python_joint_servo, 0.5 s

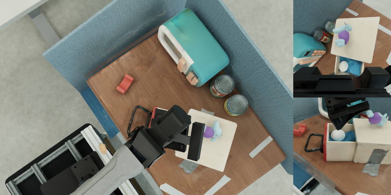R joints 6 74 51 -39 7 50, 281 43 117, 47 -7 -88, -65 -71 -29, 50. Camera 208 28 1029, 8 12 -99, 82 -57 0
arm.servo_j([0.104, 1.290, 0.882, -0.686, 0.115, 0.877])
arm.gripper.move(0.050)

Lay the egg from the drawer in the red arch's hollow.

arm.servo_j([0.116, 1.368, 0.723, -0.425, 0.125, 0.886])
